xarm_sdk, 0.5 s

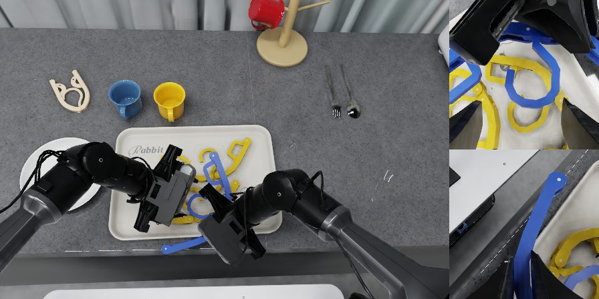R 168 -35 69, -12 54 -84, 72 63 30, 12. L 239 18 100, 5 -60 -80, -84 40 -36, 67. Camera 12 -16 745, 45 -7 -89, -5 -100 6
right.set_servo_cartesian([167.8, -34.9, 68.7, 160.4, -27.6, 140.4])
right.set_gripper_position(105)
left.set_servo_cartesian([238.8, 18.0, 99.6, -155.5, -28.9, -128.2])
left.set_gripper_position(567)

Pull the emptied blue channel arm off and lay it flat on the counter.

right.set_servo_cartesian([167.8, -34.9, 68.7, 160.5, -27.7, 140.3])
right.set_gripper_position(0)
left.set_servo_cartesian([225.8, 10.9, 104.4, -156.9, -31.7, -129.8])
left.set_gripper_position(575)
